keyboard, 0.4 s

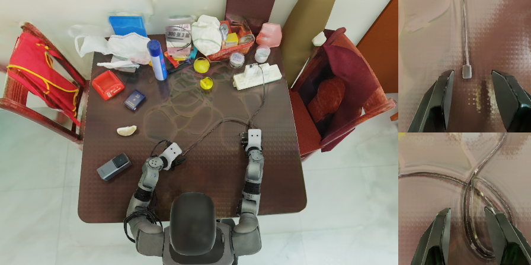R 210 1093 382, 0 56 83, 100 1 -1, 34. L -80 1099 298, 61 65 45, 59 -1 -80, 38. Camera 1132, 0 94 34, 100 0 0

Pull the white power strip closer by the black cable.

R> a1 f25 w13 x8 L> d7 f18 w12 x8
